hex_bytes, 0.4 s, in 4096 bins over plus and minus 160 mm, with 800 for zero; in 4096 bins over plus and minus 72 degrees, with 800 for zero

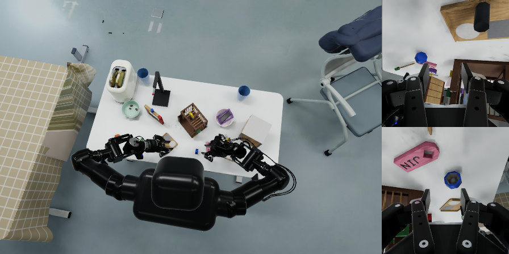R 71 1375 260, -60 78 18, -41 -11 -91, 47. L -135 1358 281, 70 70 15, -37 18 91, 46. Camera 1444, -1 96 28, 100 1 0

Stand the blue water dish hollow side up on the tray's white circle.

7B089890B78C86866E742A85A5C4D96AD806620741
